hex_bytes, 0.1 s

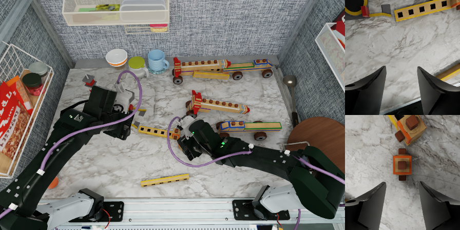R 51 803 353, -49 71 50, 73 1 69, 53. L -194 667 364, 24 82 52, 91 0 -42, 49. Camera 859, -2 84 54, 100 2 0

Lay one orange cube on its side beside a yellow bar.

7E580083A8008008005D08008008008008008006B9
